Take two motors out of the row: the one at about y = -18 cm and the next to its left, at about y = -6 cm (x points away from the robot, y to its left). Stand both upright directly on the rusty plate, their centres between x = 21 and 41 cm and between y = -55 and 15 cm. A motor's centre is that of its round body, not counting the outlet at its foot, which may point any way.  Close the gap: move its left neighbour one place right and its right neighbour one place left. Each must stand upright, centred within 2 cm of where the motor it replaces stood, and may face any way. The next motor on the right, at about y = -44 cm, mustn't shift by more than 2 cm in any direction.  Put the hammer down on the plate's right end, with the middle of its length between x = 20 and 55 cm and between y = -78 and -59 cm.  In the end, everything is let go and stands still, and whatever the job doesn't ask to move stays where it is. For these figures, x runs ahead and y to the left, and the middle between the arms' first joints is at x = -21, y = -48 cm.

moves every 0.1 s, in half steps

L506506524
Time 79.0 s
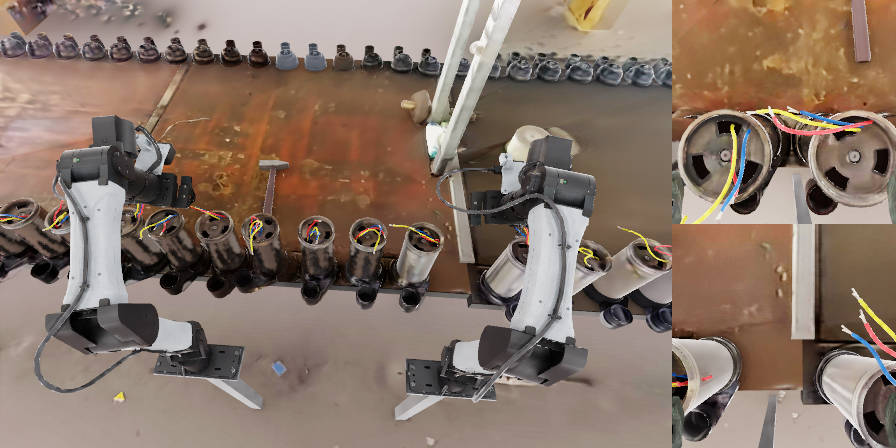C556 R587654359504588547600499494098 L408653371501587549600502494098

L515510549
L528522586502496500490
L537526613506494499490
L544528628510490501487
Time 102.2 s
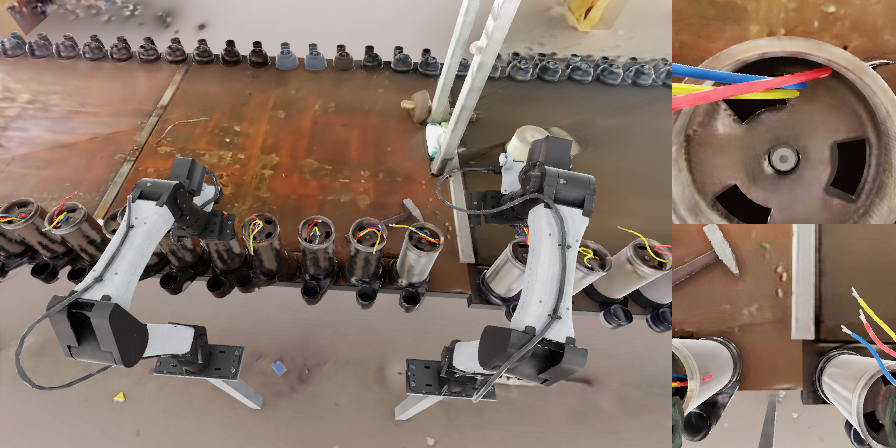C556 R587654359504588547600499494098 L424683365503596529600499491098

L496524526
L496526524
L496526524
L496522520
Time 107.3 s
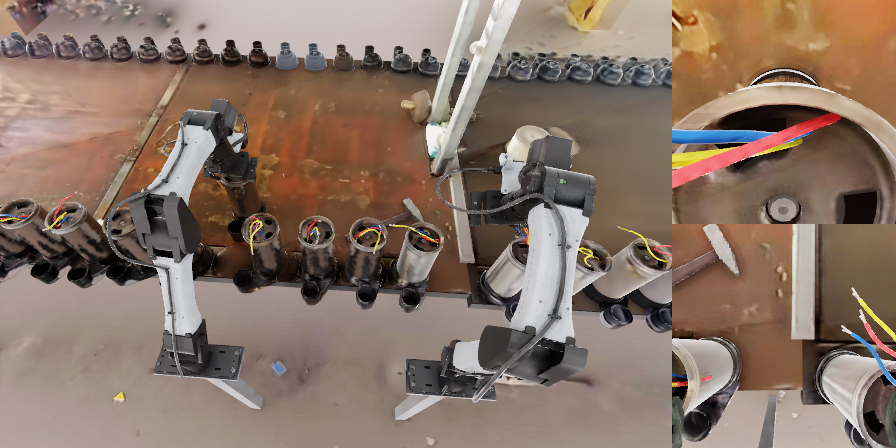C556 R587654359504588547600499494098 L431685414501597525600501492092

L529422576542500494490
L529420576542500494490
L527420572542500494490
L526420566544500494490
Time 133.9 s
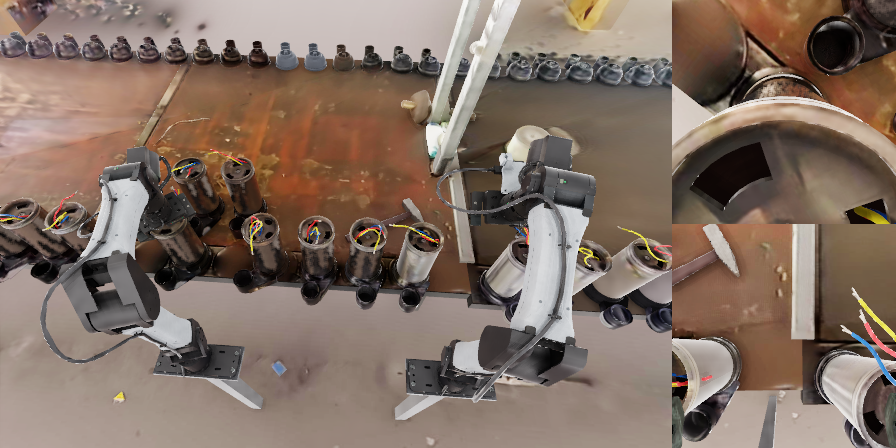C556 R587654359504588547600499494098 L394686372485597520580500560093

L522438496518502496490
L522438496518502496490
L522436498518502496490
L522436498518502496490
L500500500500500500490
hold
hold
L502498498
L502498498
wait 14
L502498498500500500514
L502498498500500500507
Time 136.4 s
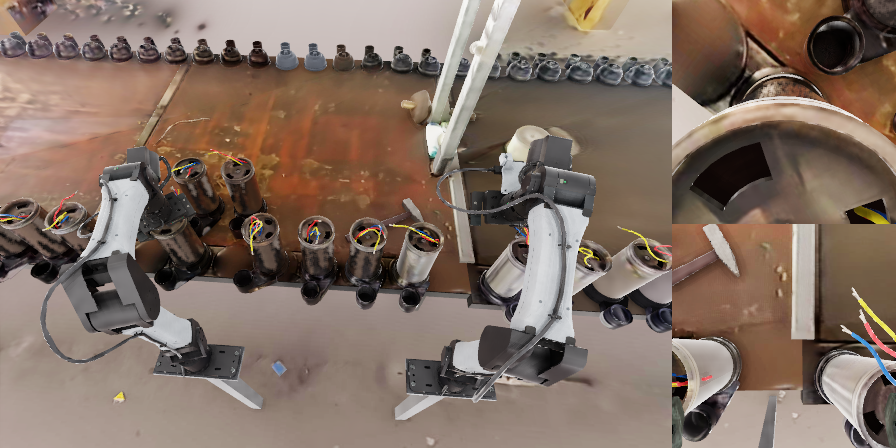C556 R587654359504588547600499494098 L394686372485597520580500560095

L502498500500500500506
hold
hold
hold
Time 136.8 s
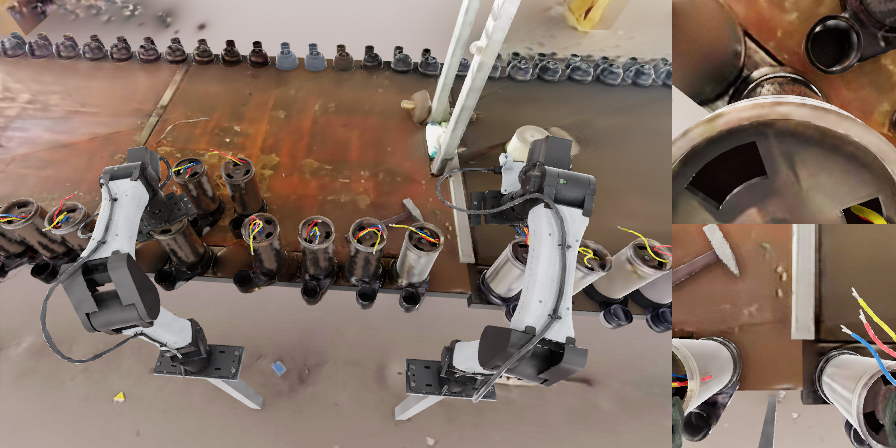C556 R587654359504588547600499494098 L394686372485597520580500560098

L502474498
L505450493502500502500
L513412487504500504500
L516390476505498506500
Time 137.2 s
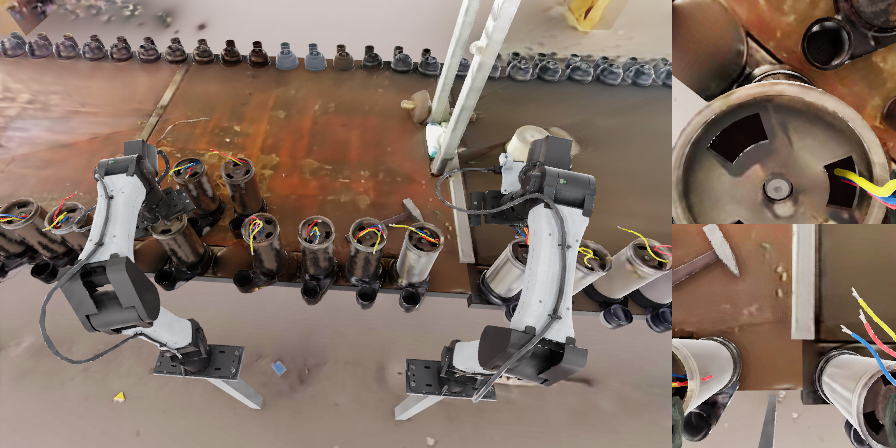C556 R587654359504588547600499494098 L395681372485597521581500559098

L533394471505510506500
L549408467502522504500
L557444466498532502500
L560468474494540503500
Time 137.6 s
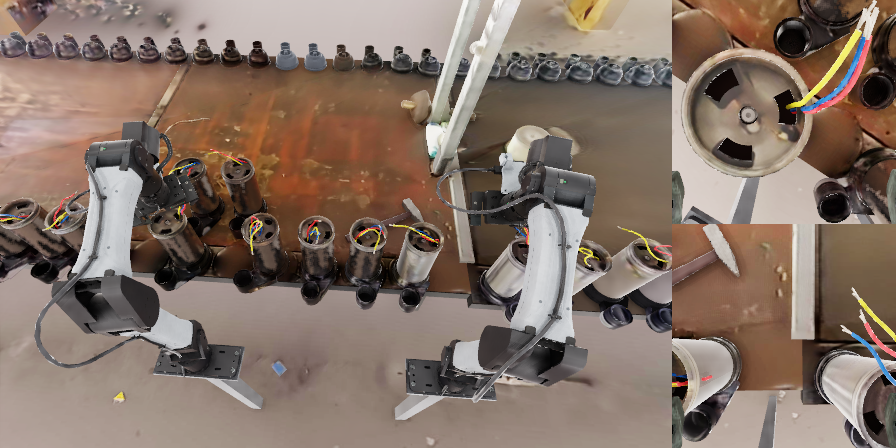C556 R587654359504588547600499494098 L404665369486596526587499550098

L559484484494546503500
L560490492498550502500
L560490496502552502500
L560488496504554502500
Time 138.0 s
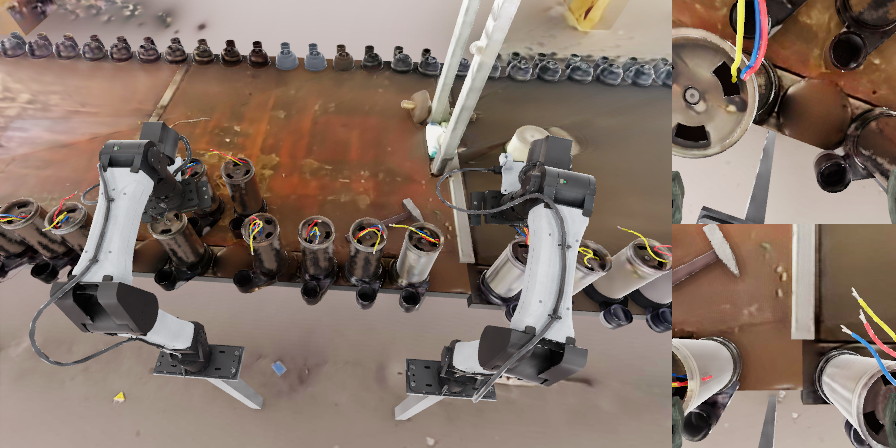C556 R587654359504588547600499494098 L413665368491596526595500530098

L562490494504554500500
L562494492502554500500
L561496490502554500500
L561496488504554500500
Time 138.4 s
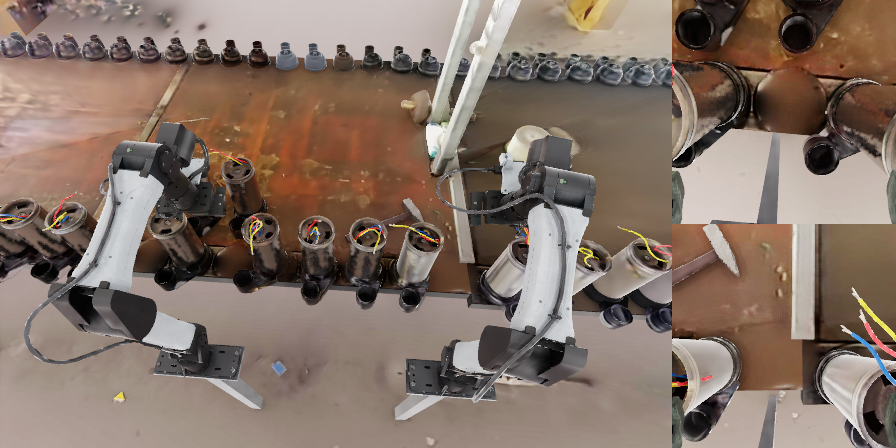C556 R587654359504588547600499494098 L424664367500596528600500500098

L561496484504554500500
L561498482504554500500
L567506482504554500500
L573514481504554500500
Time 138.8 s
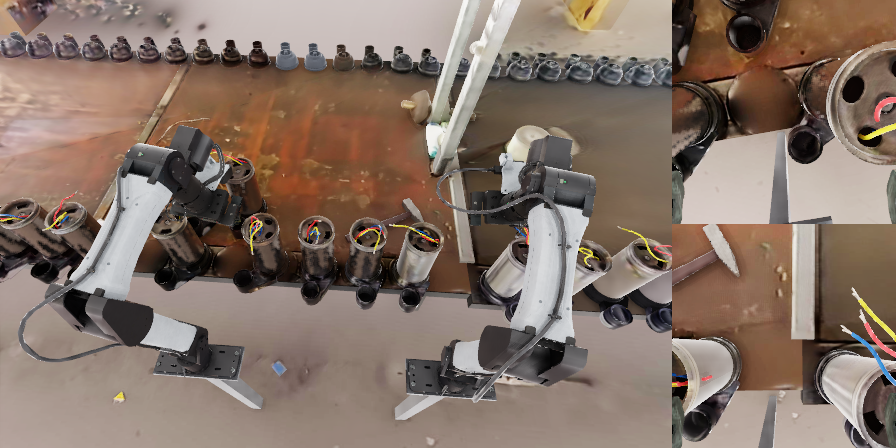C556 R587654359504588547600499494098 L434664364508596527596500473098

L581526482504548500500
L585530488508542499500
L570530495508526497500
L555526503510514497500
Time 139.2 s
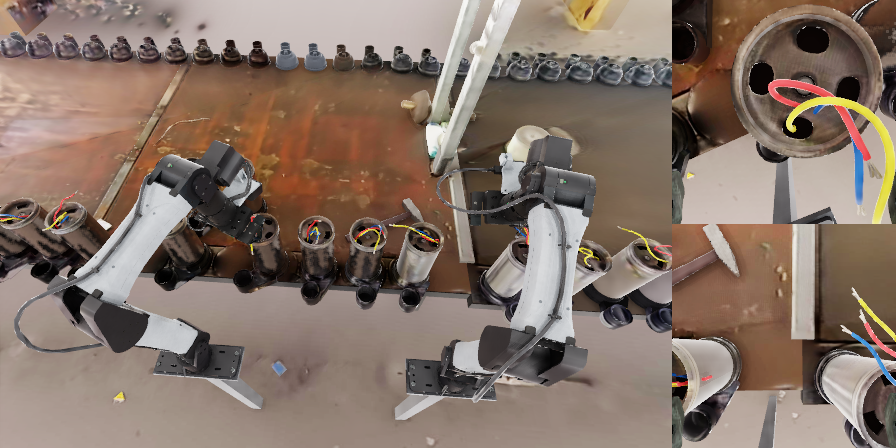C556 R587654359504588547600499494098 L447669359513596523588500453098

L529512513510504495500
L514504517510498495500
L504498518510496497500
L501498514508496497500
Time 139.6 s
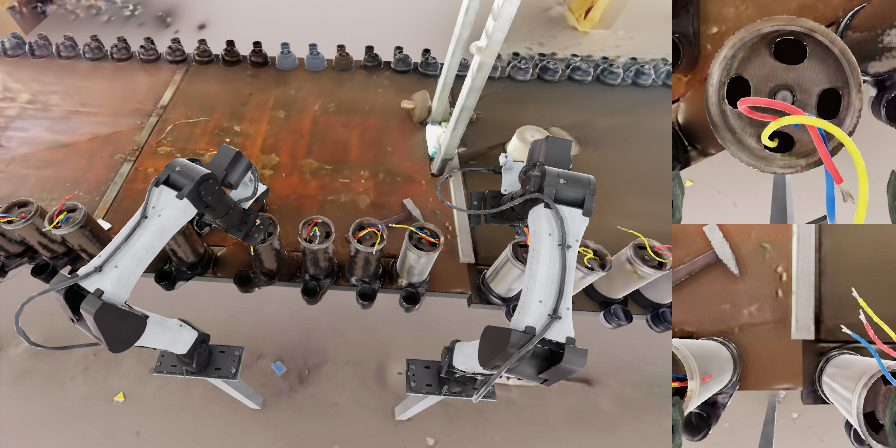C556 R587654359504588547600499494098 L449670359514596524587499451098

L499498512508496499500
L499498512508498499500
L499500512508498499500
L501500510508498497500
L501500510506498497500
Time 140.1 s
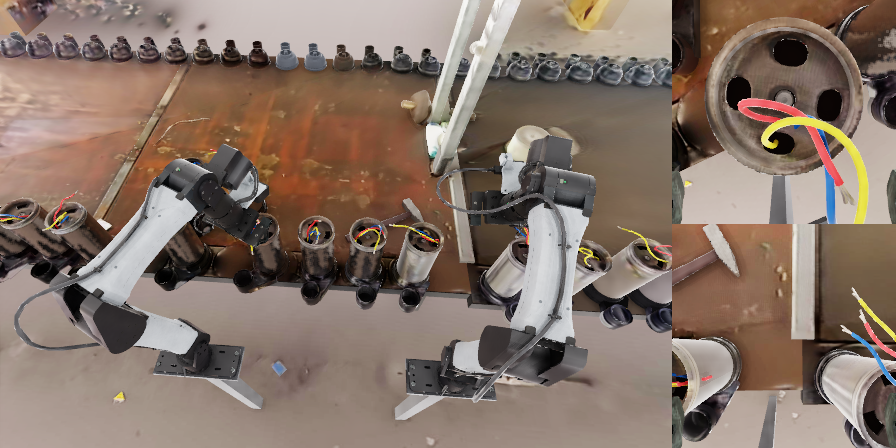C556 R587654359504588547600499494098 L449670359515596524587499452098

L499498510506498499500
L499498512506498499500
L499498512506498499500
L499498512506498499500
L499498512506498499500
L499498512506498499500
L499498510506498499500
L501500508
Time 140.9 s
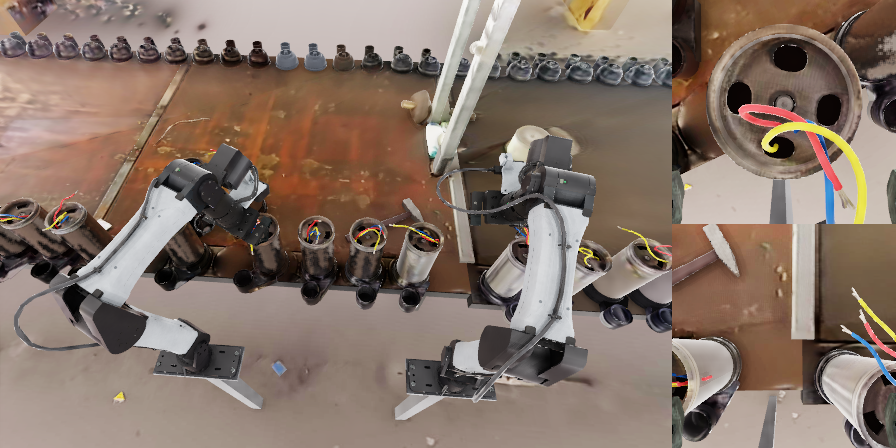C556 R587654359504588547600499494098 L450670360515596525587499452098

L499500506
L496500504
L496502502
L496502502
L496502502
L496502502
L496502502
L496502500
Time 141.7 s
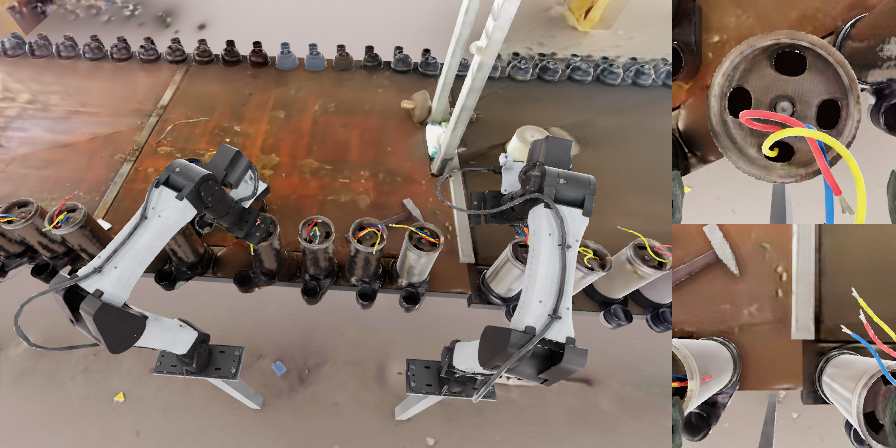C556 R587654359504588547600499494098 L450670360516595526587499452098

hold
hold
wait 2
L501518506
L505538512
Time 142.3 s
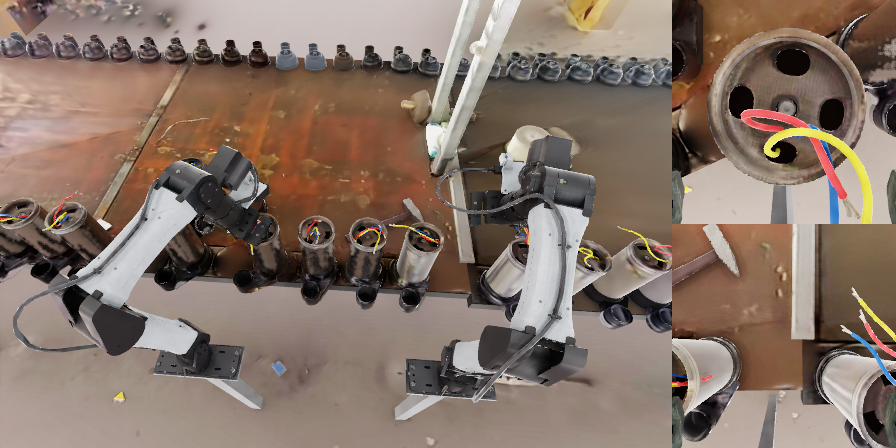C556 R587654359504588547600499494098 L450672360515595526588500452098

L510552519498498502500
L514552525
L515538527
L515536527
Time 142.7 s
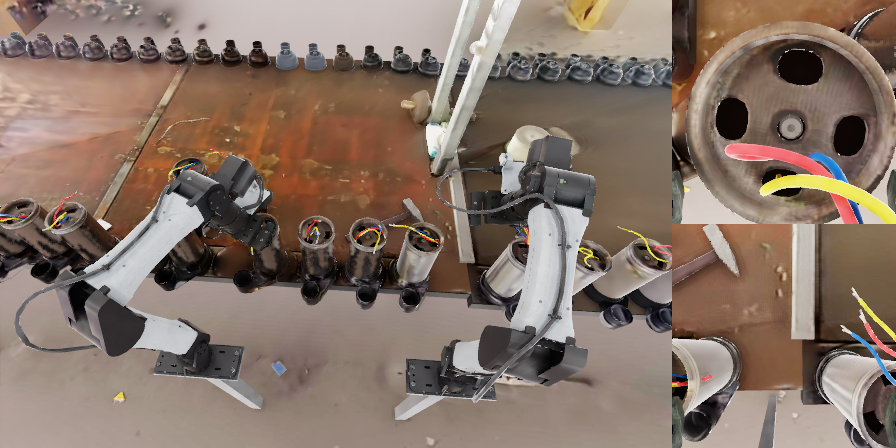C556 R587654359504588547600499494098 L450678362514596526588500453098

L517532527
L514532525
L514532521
L512532519
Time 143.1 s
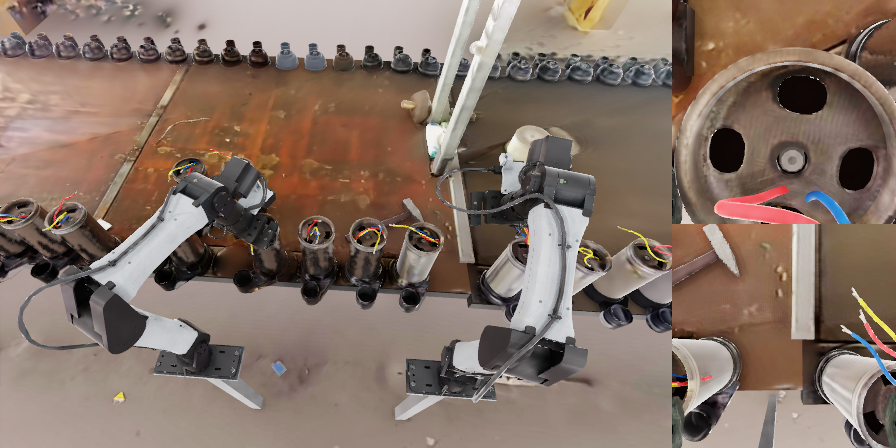C556 R587654359504588547600499494098 L452681364515595528588500453098

L512530517
L512530517
L510530517494502503500
L509526513494502503500
